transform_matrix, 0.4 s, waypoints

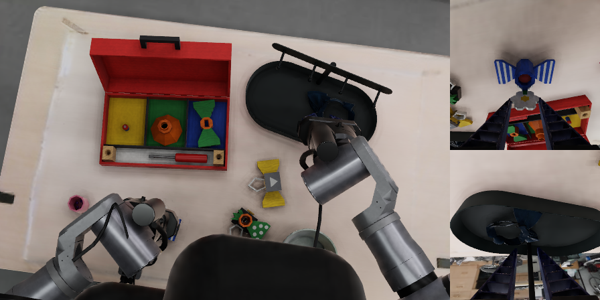R 447 -156 67, 46 1 -89, -3 100 0, 33. L 202 162 77, 15 -2 -99, 16 99 0, 43. Camera 137 10 1222, 18 2 -98, 14 -99 0
right matrix: -0.888 -0.028 0.458 0.447 -0.025 1.000 0.011 -0.156 -0.458 -0.002 -0.889 0.067; gripper: 0.033
left matrix: -0.976 0.157 0.149 0.202 0.155 0.988 -0.024 0.162 -0.151 -0.001 -0.988 0.077; gripper: 0.043

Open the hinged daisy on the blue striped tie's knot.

right matrix: -0.888 -0.029 0.459 0.447 -0.027 1.000 0.011 -0.156 -0.459 -0.002 -0.889 0.067; gripper: 0.034
left matrix: -0.977 0.153 -0.149 0.213 0.151 0.988 0.026 0.161 0.151 0.003 -0.989 0.076; gripper: 0.037
